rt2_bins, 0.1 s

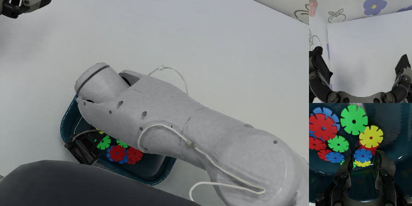R 313 118 20, 1 -1 -100, 43 90 0, 38. L 460 349 243, 79 -20 -58, -26 -96 -3, 121. Camera 193 -10 1037, 17 7 -98, 37 -93 0

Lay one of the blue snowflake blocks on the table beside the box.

0 128 128 128 128 128 128 188 128 128 128 128 128 128 0
